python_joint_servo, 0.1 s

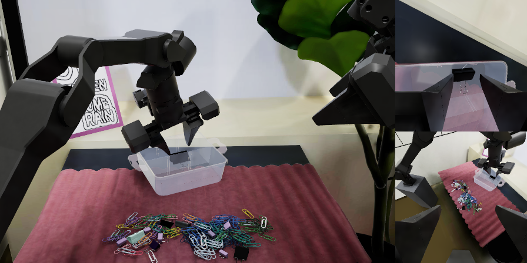R joints -8 45 67 -64 -7 -6, 136 -138 272, 42 61 -67, 82 -57 0, 86. L joints 17 142 129 -56 0 -49, 479 10 39, 30 -19 -94, 25 -93 27, 41. Camera -287 76 462, 88 -12 -45, -14 -99 0
right.servo_j([-0.137, 0.794, 1.167, -1.112, -0.130, -0.111])
right.gripper.move(0.086)
left.servo_j([0.302, 2.480, 2.254, -0.981, 0.006, -0.855])
left.gripper.move(0.041)

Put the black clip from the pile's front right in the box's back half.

left.servo_j([0.283, 2.357, 2.167, -0.970, -0.002, -0.866])
